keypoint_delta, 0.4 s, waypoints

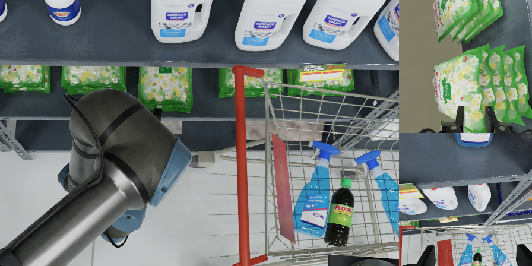R 480 600 352, 3 89 45, 100 0 -6, 88. L 0 1325 429, 22 40 89, -10 92 -38, 26. Camera 717, 8 96 28, 100 -8 0

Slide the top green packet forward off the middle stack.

L511572523503419535495421505
